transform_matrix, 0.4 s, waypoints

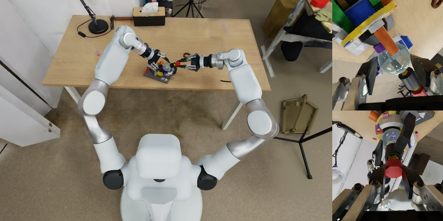R 561 -89 140, 20 92 -34, -92 5 -40, 25. L 587 -27 92, 5 -67 -74, 64 -55 54, 50. Camera -131 -18 877, 48 -1 -88, 0 -100 1
right matrix: 0.349 -0.916 0.195 0.561 -0.385 0.050 0.921 -0.089 -0.854 -0.397 -0.336 0.140; gripper: 0.025
left matrix: 0.769 0.637 0.053 0.587 0.502 -0.549 -0.668 -0.027 -0.397 0.540 -0.742 0.092; gripper: 0.050

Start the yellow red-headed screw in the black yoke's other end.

right matrix: 0.338 -0.921 0.191 0.563 -0.379 0.053 0.924 -0.087 -0.862 -0.385 -0.331 0.138; gripper: 0.013
left matrix: 0.772 0.633 0.065 0.587 0.503 -0.545 -0.671 -0.027 -0.389 0.550 -0.739 0.092; gripper: 0.037
